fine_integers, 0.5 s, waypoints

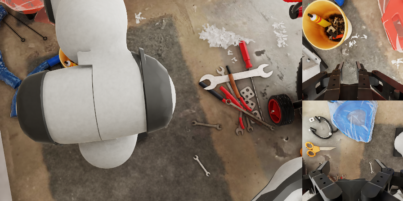R 326 -211 320, -1 -2 -100, -100 0 1, 85. L 72 491 210, -12 -16 -98, 59 78 -20, 24. Camera 16 -5 1072, 10 23 -97, 92 -40 0
32623,-21095,32027,22096,-22047,18,8491,7225,49082,20970,-9810,-29074,2970,2396

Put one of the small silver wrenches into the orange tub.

32620,-21096,32023,22095,-22046,17,8490,18085,44858,18920,-19515,-24761,2852,2398
